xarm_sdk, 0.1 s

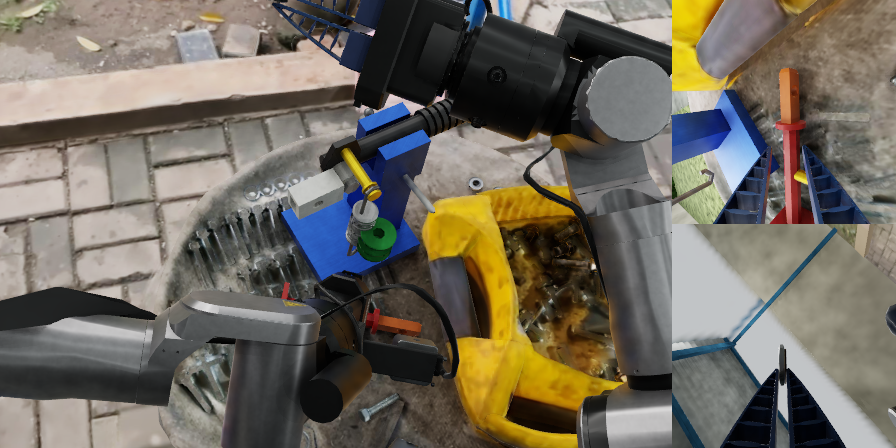R 573 21 382, 33 94 4, -66 26 -70, 7. L 444 -67 30, 53 -33 -78, -79 12 -60, 30. Camera 94 1 849, 50 -5 -87, 3 -100 7
right.set_servo_cartesian([573.3, 20.8, 381.9, -87.0, 45.1, -17.0])
right.set_gripper_position(61)
left.set_servo_cartesian([443.8, -66.7, 30.1, -142.6, -11.3, -107.2])
left.set_gripper_position(249)

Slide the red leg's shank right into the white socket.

right.set_servo_cartesian([573.4, 20.8, 381.8, -87.2, 45.1, -17.2])
right.set_gripper_position(0)
left.set_servo_cartesian([448.7, -70.7, 16.6, -142.6, -11.4, -107.1])
left.set_gripper_position(187)
